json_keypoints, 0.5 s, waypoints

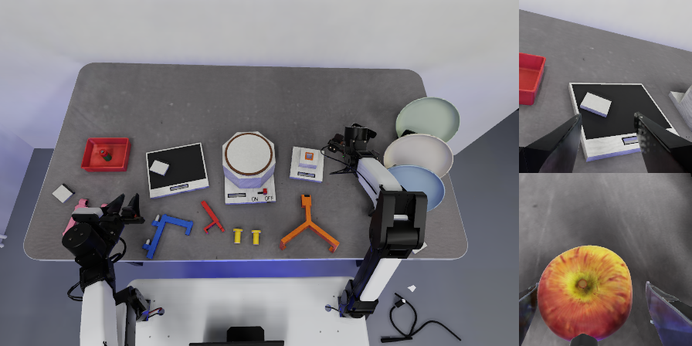R 491 -367 41, 55 -33 -76, -51 -86 0, 83. L 284 322 143, 93 -18 -31, -8 -95 29, 42. Camera -1 -6 942, 41 -4 -91, -2 -100 3
{"right": {"points": [424.5, -327.9, 133.1, 517.1, -322.8, 41.1, 464.8, -412.0, 41.6]}, "left": {"points": [171.4, 343.0, 180.6, 280.9, 292.2, 152.4, 286.2, 351.7, 134.6]}}

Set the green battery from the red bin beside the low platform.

{"right": {"points": [350.9, -316.3, 234.4, 447.5, -314.5, 146.1, 394.7, -404.8, 148.5]}, "left": {"points": [269.8, 427.0, 166.1, 371.5, 387.2, 107.5, 373.4, 448.7, 101.6]}}
